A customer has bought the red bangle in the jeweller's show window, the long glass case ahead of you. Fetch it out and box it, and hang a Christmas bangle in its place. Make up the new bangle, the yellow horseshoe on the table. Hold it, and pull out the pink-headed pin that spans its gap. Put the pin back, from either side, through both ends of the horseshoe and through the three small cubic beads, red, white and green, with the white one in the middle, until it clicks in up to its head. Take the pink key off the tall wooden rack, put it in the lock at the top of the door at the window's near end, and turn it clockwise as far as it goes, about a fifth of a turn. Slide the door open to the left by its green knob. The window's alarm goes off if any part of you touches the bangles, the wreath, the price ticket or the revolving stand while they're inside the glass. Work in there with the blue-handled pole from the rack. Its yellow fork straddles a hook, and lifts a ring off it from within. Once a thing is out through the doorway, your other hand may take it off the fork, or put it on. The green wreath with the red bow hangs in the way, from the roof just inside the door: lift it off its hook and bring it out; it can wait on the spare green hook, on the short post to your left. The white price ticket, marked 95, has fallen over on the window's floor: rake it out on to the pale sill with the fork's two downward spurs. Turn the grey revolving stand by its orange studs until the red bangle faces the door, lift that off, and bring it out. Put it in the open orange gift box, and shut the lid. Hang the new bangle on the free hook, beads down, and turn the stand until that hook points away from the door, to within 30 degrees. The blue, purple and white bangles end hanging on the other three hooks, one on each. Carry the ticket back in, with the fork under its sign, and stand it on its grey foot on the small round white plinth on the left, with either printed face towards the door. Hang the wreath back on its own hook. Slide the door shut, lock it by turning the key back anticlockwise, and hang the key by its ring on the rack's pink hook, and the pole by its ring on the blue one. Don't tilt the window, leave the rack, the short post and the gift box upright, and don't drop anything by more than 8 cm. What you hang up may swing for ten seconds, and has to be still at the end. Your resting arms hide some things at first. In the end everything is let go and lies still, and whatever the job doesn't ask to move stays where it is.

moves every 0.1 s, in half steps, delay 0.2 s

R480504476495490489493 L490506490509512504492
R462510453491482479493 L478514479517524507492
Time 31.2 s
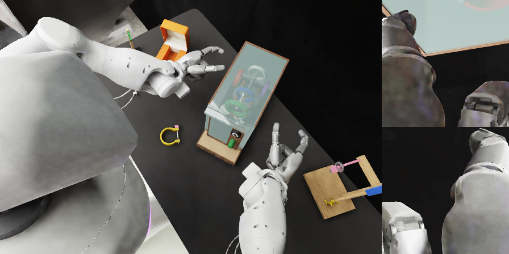C568 R567692321494503600419442497095e525644207 L524697385598508484511547588097e409643362

R442516437486476468487 L465520473525534513487
R419518428482468460489 L458524463531542515490
R410520436479466461487 L455526460533542516486
R404518449479466461491 L452528454534542517489
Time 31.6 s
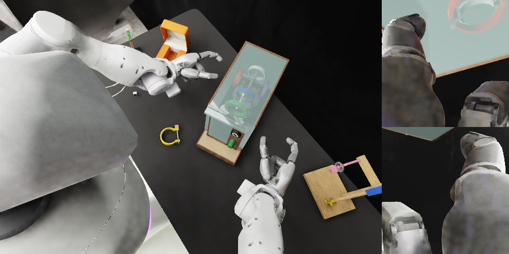C568 R556694311480514597410458487079e525640199 L518701380592519465527535590081e406640364

R398518467476466461488e497476466 L452526454536540516485e476484510
R396520480475466463492e498480479 L453528452536540516489e477486508
R393522495474464464489 L453532456534540517486
R394524508474460464491 L457526460536540516490
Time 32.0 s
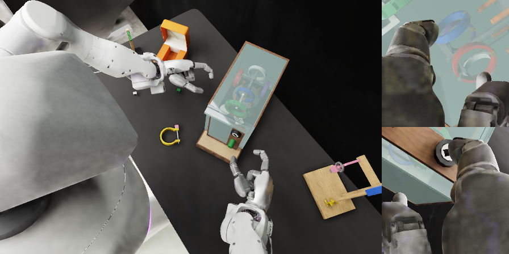C568 R534699301463539584407483467059e525633191 L508707369573542446553515584057e402634367

R399528524474458464487 L464524464538538512486
R401534535473456466491 L467522467538538512490
R409540548474454467487 L469520468538540512490
R413544556474454467490 L470520466538540512493
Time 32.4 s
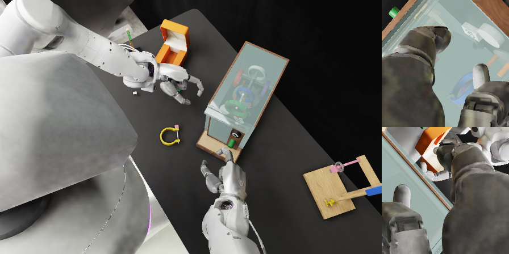C568 R511705304455566559419497441040e528630197 L498714360549566443575501566035e402629369

R413546561477454467494 L468524462538540515500
R414548562478456465500 L466524458537540517500
R412546555480462466500 L465524453533538516500
R410542547482468470500 L464526450531538515500
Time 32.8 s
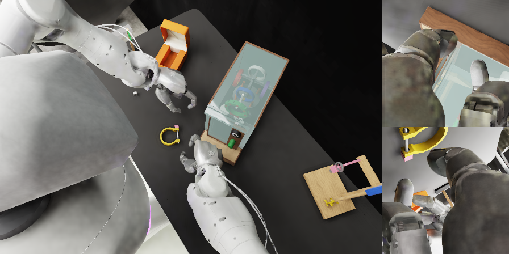C568 R492716316459587529444501417025e530632219 L491719352524586454592495539026e405622370

R431530532486478478500 L473520461524528512500
R451518521492484484500 L483512473516518509500
R476510510496492492500 L490506486507510505500
R493502503 L498502496e494504501
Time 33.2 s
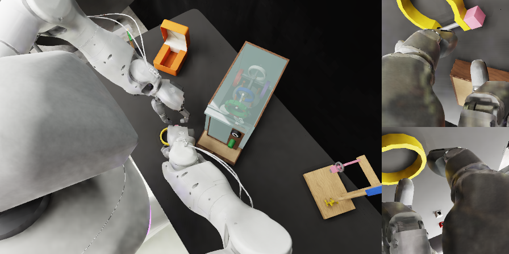C568 R477723324472595512461500408024e526634239 L484724343506595468599499516026e411617370

hold
hold
hold
hold
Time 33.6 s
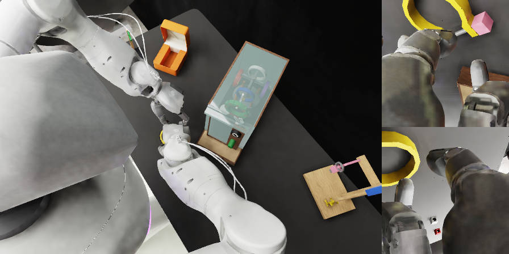C568 R474724325475596509464500407024e525634243 L483724341503596471599500512026e411617370

R500512503
R499522504
R498530503
R501536506
R499530504500500500494
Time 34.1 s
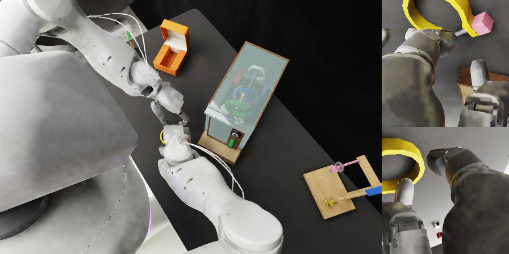C568 R474728325476597509464499407024e524636244 L483724341503596471599501512026e411617370

R496520502500500500494
R497512500
R498506499
hold
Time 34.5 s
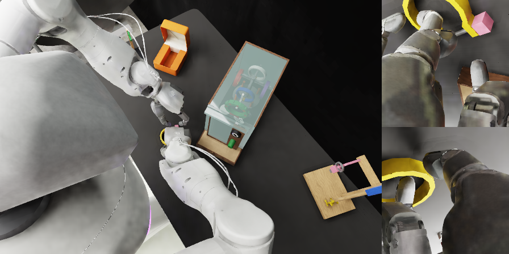C568 R475734326476597509464499407018e521639245 L483724341503596471599501512026e411617370

hold
R499498502502500501483
R499500502502500501483
hold
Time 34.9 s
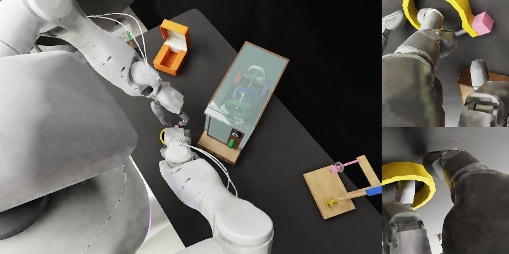C568 R475734326476597509464499407010e521640245 L483724341503596471599501512026e411617370

hold
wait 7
L503510502
L505522503
L507530500501498498500
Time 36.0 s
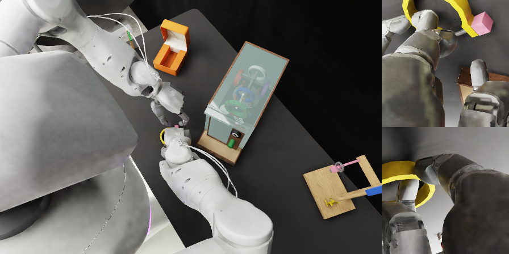C568 R474734326475596509464500407003e521640245 L483725342503596471599501512026e411617369

L507536500
L504530501
L501522498
L500514497499500502493
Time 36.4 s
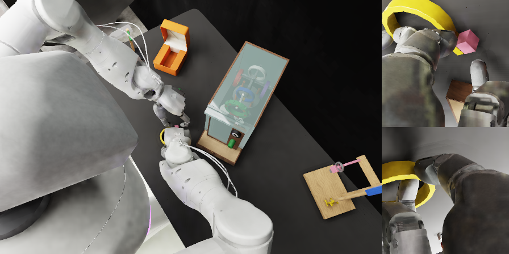C568 R474734326475596509464500407003e521640245 L485731343504596472599500513026e414622368

L498508496499500502493
L498504496
hold
L500500497500502500483
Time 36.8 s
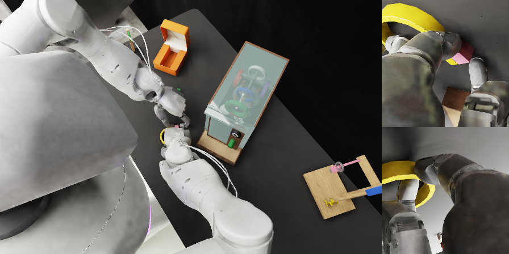C568 R474734326475596509464500407003e521640245 L485734343504596471599500513018e415624367

L500500497500502500482
L500500500500500500492
L500500500500500500492
L500500500500500500492
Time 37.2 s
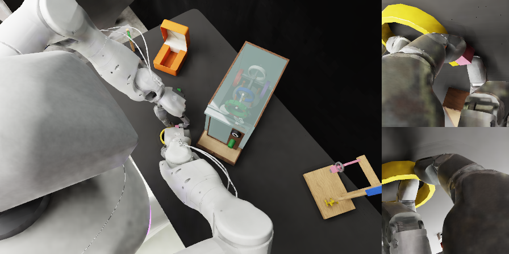C568 R474734326475596509464500407002e521640245 L485734343504596471599500513011e415624367

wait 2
L500500503
L500500507
L496500519
L495500531
L495500541
L496500544
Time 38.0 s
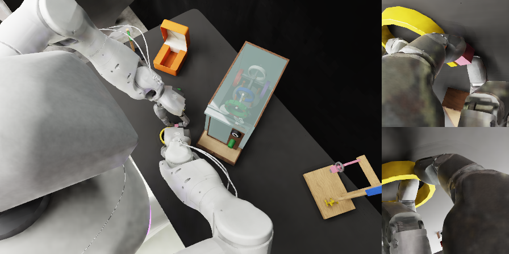C568 R474734326475596510464500407002e521640245 L484734345504596471599500512011e415624367

L494500543
L494498540
L495498531
L498500520
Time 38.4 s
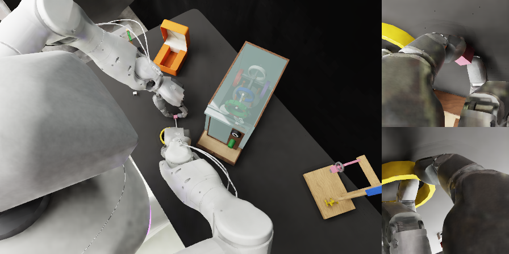C568 R474734326475596510464500407002e521640245 L483734354503596471599500513011e413624368

L501500506
L502500494
L502500487
L503500482
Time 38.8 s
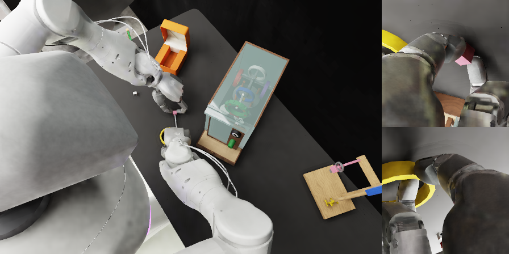C568 R474734326475596509464500407002e521640245 L482734357503596471599500513011e413625368

L502500487
L501500491
hold
hold
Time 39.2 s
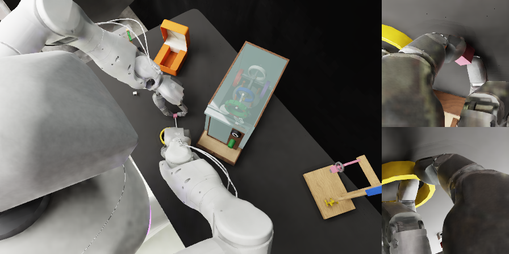C568 R474734326475596509464500407002e521640245 L483734354504596471599500513011e413624368

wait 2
R500498500500500500517 L500500500500500500515
R500498500500500500517 L500500500500500500515
R500500500500500500509 L502500501500500500509
hold
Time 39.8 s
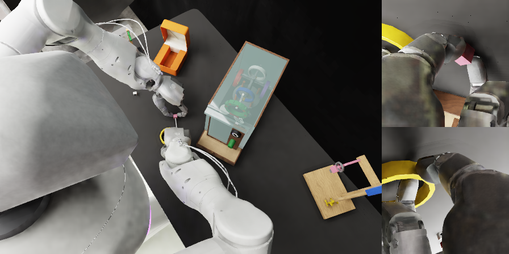C568 R474734326475596509464500407005e521640245 L483734354504596471599500513011e413624368

hold
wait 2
R498486499 L500486500
R500470497 L500474500
R507466473501500498505 L478474521504500501500
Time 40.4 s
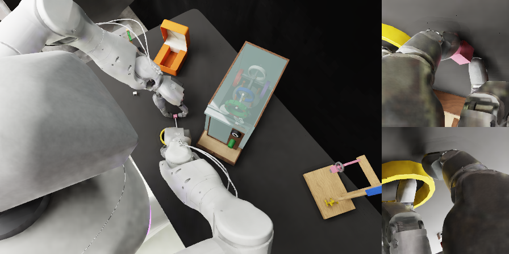C568 R474734326475596509464500407015e521640245 L483734354504596471599500513020e413624368

R509466445501500498505 L455476539509500501500
R514470429 L435484560512500501500
R515474424 L423492570514500500500
R512482442 L417496571516500502500
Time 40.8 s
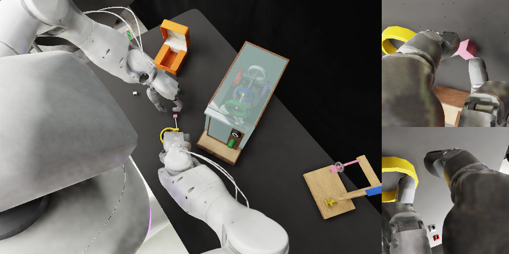C568 R475727320476596510464500407019e526635240 L478729357503597474599501512020e408619370

R509488460 L417494571516500502500
R505494479 L419494570514500500500
R502498497 L417494571514500500500
L417494571516500502500
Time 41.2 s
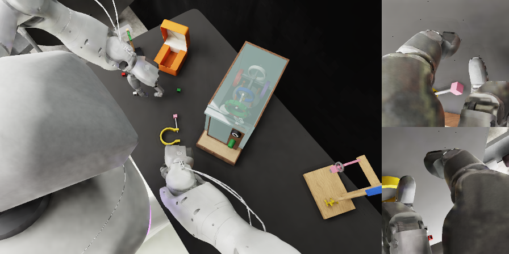C568 R476723307476597510464500407019e530630230 L461727372501599485599500511020e396614372

Re500510490 L419494570516500502500
Re498510489 L421496566514500500500
L425496564513500502500
L444496548510500503500
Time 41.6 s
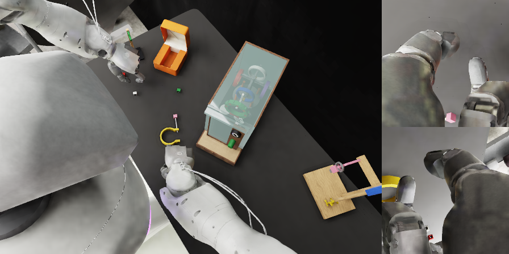C568 R477723306476597510464500407019e530631228 L440726389500600498599500511020e384611371

L462498532507500500500
L482498514
L496500502
hold
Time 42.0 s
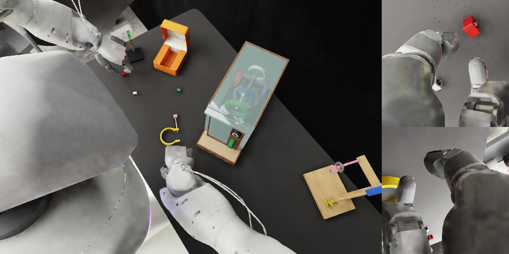C568 R477723306476597510464500407019e530631228 L430726398499600505599500511020e378611370

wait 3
L503510502500506500500
L508520503500510500500
L506528499500506500500
L501532498
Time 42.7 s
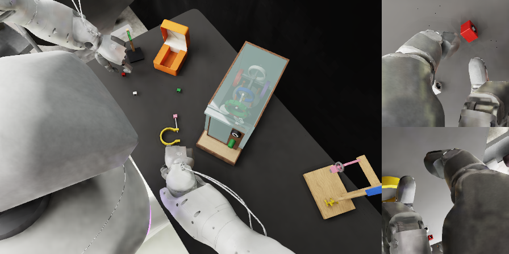C568 R477723306476597510464500407019e530631228 L430727399499600506600500508020e380612370

L500526497
L500520497
L500512500500500500495
L500506500500500500495
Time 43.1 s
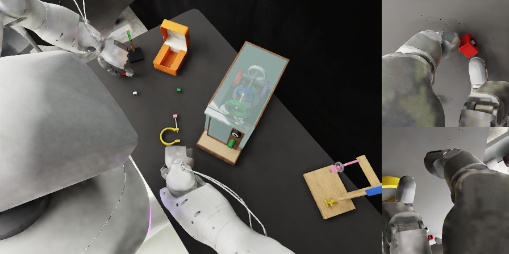C568 R477723306476597510464500407019e530631228 L430732399499600506600500506020e385615371

hold
hold
L500500500500500500484
L500500500500500500484
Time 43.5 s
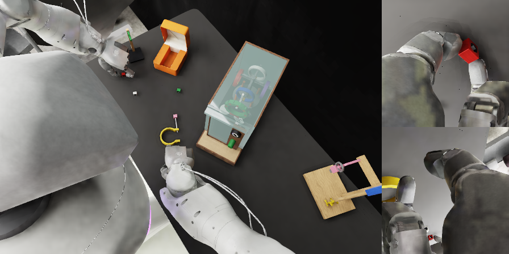C568 R477723306476597510464500407019e530631228 L430734398499600506600500506017e386617371

L500500500500500500492
L500500500500500500492
L500500500500500500492
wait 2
L501482498
L501464498
L523470475
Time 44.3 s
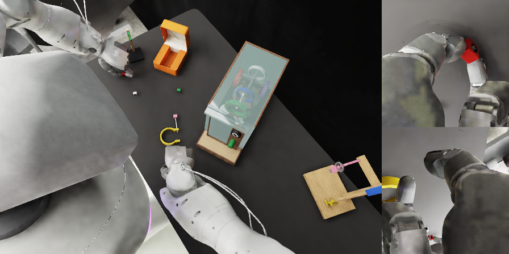C568 R477723306476597510464500407019e530631228 L430734398499600506600500506011e386617371

L547480448
L561488431500498500492
L568494421
L572498416500498500492
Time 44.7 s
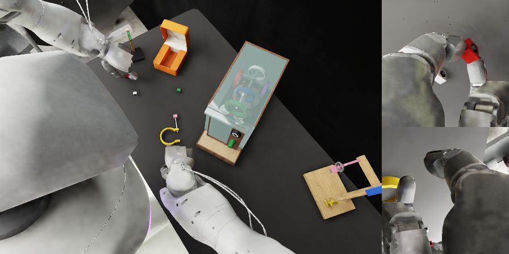C568 R477723306476597510464500407019e530631228 L437728390499600505600500507011e383611371

L572498416
L570500415500498500492
L570500415
L568500415500498500492
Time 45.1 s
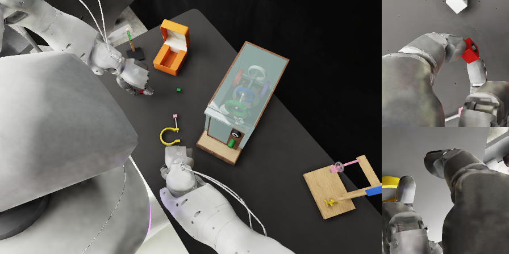C568 R477723306476597510464500407019e530631228 L453727372499600506600500509011e390610372

L569500414
L571500413499498502492
L571500413
L566500417500498500492
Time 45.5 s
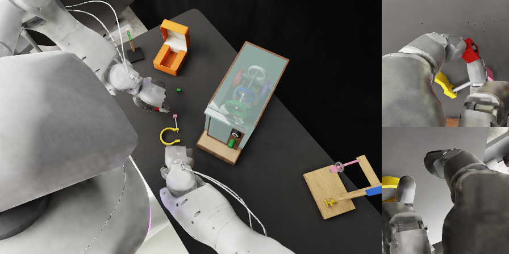C568 R477723306476597510464500407019e530631228 L469727354500600505599500511011e403612371

L561502421
L546502439
L532500459
L516500482e508514496
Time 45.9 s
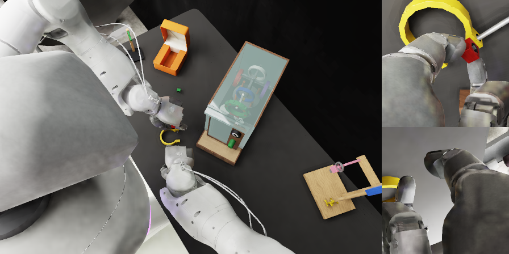C568 R477723306476597510464500407019e530631228 L483727337499600505599500513011e416616368

L503500495e494510501
L497502500
hold
hold
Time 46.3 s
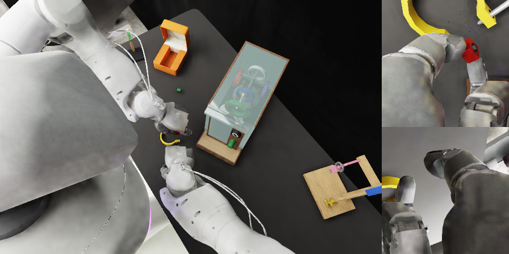C568 R477723306476597510464500407019e530631228 L486727333499600505599500513011e419618367

L499506502
L499514502500498500492
L498522499
L498526499
L499524502
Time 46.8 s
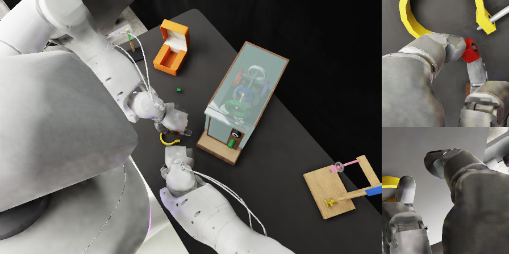C568 R477723306476597510464500407019e530631228 L486729333499600505599500513011e419619367

L499520504
L498510506
L497504510
L497502510e485508504
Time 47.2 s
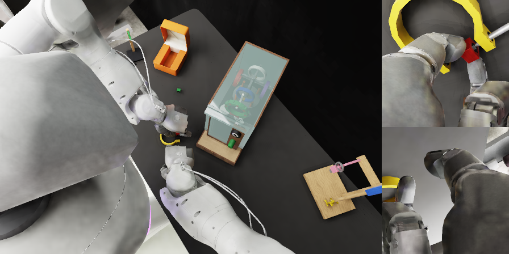C568 R477723306476597510464500407019e530631228 L486734334499600505599500514011e420623366

L500500507e485508504
L498502503500500500514
L499500502500500500505
hold
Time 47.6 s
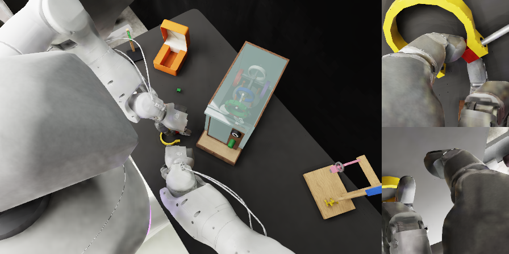C568 R477723306476597510464500407019e530631228 L485734336499600505599500513011e418623367

hold
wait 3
L500500500500500500506
L500500500500500500506
hold
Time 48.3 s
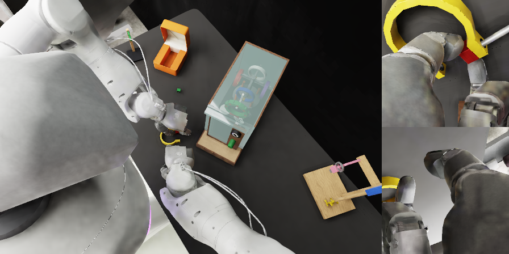C568 R477723306476597510464500407019e530631228 L485734336499600505599500513015e418624367

hold
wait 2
L500488500
L500476500
L500464524500502500500
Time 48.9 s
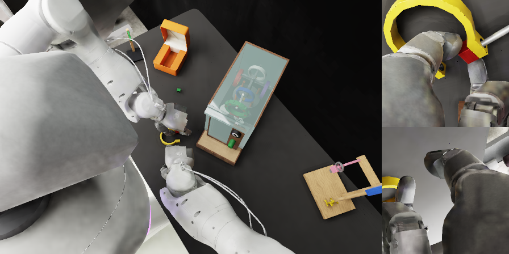C568 R477723306476597510464500407019e530631228 L485733336499600505599500513016e417623367

L501456547499504502500
L502468580499510502500
L505482604500516500500
L504496611500514500505
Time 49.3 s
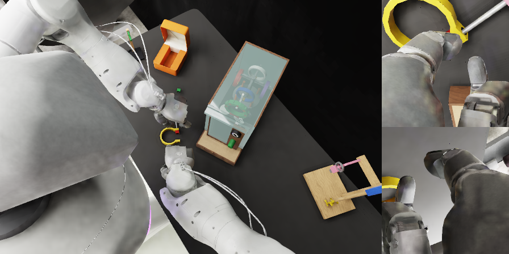C568 R477723306476597510464500407019e530631228 L485726343498600504599501510016e414617369

L502508607500510500505
L499506602502510501500
L495500597502510501500
L497500574501510498500
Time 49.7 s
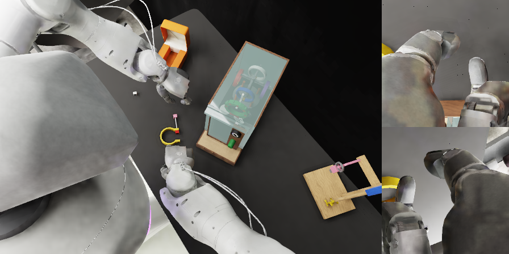C568 R477723306476597510464500407019e530631228 L486725367499600504600501500020e411616370

L498504548501510496500
L499502522501506498500
hold
hold
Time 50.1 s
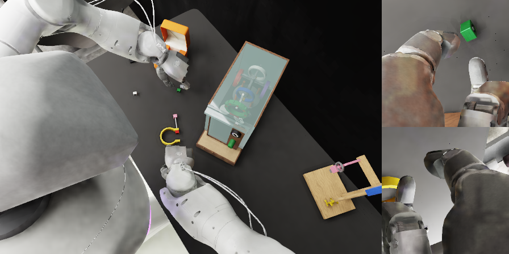C568 R477723306476597510464500407019e530631228 L485726381500600505600500494020e412618369

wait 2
L503508500500512500500
L506512499500522500500
L506524499500518500500
L504534501500514500500
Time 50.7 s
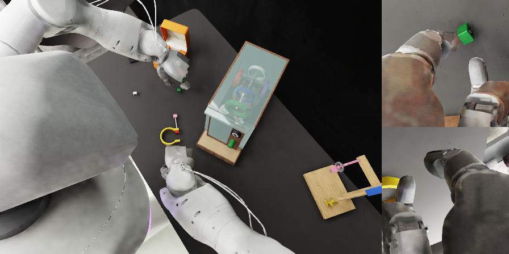C568 R477723306476597510464500407019e530631228 L485727381500600505599501487020e414620368

L502532497500508500500
L502524497
L501514498498500499494
L500508497498500499494
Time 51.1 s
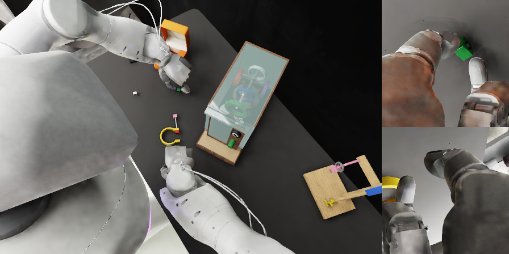C568 R477723306476597510464500407019e530631228 L486733381501600506598501479020e418625366

L500502500
hold
L502500501500500500484
L501500498500500500484
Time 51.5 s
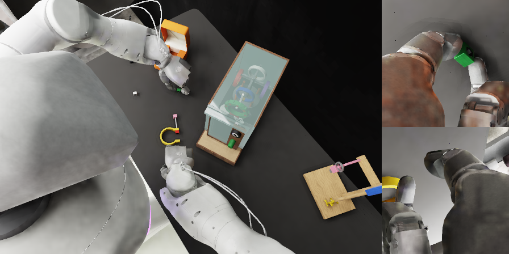C568 R477723306476597510464500407019e530631228 L486734381501600505598500478017e419627365

L501500498500500500491
L500500503500500500491
L500500500500500500491
hold
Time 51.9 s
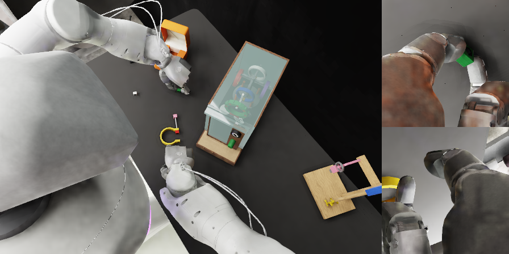C568 R477723306476597510464500407019e530631228 L486734381501600505598500478011e419627365

hold
L499482502
L500466500
L500468468500492500491
